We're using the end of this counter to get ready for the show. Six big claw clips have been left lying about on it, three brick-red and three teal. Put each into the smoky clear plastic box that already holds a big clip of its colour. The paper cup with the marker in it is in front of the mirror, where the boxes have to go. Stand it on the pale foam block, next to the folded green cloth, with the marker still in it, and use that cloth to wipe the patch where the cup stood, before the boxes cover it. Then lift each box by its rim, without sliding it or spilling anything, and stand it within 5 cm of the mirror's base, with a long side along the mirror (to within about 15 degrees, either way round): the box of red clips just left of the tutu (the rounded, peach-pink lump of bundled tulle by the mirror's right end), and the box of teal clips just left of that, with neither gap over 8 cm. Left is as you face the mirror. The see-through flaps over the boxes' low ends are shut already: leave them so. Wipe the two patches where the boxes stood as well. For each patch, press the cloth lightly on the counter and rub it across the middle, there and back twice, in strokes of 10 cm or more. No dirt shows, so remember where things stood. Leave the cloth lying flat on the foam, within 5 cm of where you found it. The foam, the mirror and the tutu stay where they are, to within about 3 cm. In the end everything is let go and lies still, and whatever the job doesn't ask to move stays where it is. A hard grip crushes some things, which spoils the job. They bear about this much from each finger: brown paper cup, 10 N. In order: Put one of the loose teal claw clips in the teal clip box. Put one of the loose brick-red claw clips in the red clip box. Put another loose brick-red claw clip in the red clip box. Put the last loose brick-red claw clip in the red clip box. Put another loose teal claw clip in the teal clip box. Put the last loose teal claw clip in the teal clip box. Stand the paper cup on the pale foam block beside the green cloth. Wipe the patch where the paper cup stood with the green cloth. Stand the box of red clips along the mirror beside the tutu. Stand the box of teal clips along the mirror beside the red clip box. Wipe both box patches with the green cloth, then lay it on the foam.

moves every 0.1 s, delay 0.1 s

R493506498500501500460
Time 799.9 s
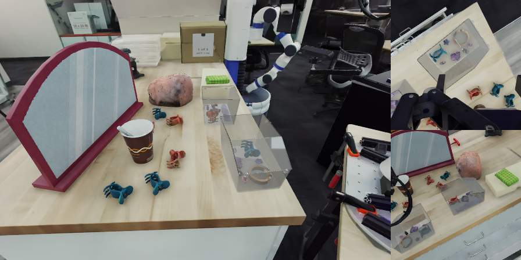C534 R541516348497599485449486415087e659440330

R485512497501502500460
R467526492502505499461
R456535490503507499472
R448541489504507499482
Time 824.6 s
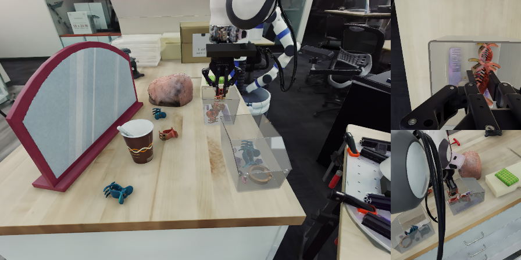C534 R521577411501600499400501499021e611449364

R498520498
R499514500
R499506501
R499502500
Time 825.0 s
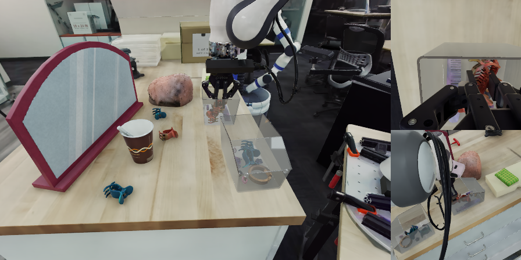C534 R521583410500600499400500499021e608451366

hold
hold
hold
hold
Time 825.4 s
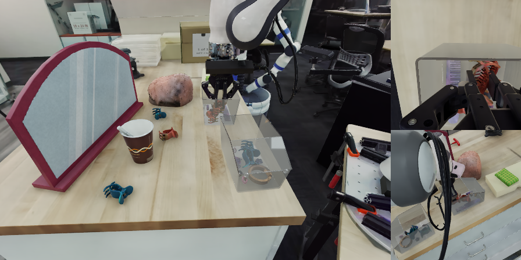C534 R520584410500600500400500499021e608451366

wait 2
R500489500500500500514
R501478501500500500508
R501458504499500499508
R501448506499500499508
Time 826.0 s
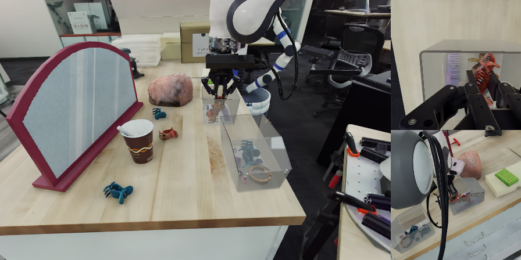C534 R520575411500600501400500500029e610449364

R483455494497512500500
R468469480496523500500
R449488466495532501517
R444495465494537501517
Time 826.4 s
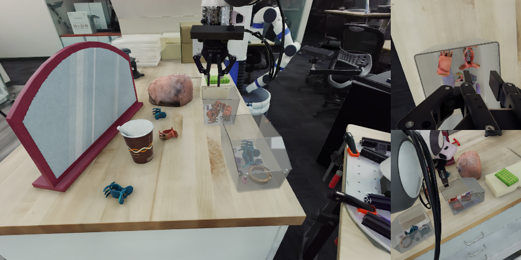C534 R511561407499600497403500524030e611448361

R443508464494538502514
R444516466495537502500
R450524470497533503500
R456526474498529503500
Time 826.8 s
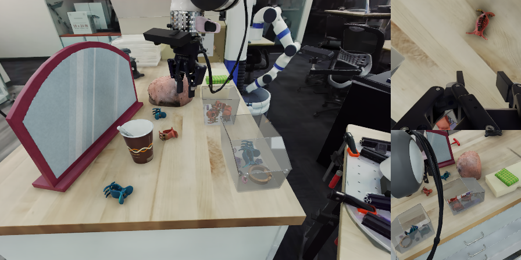C534 R486566390492599492435500576046e599456362

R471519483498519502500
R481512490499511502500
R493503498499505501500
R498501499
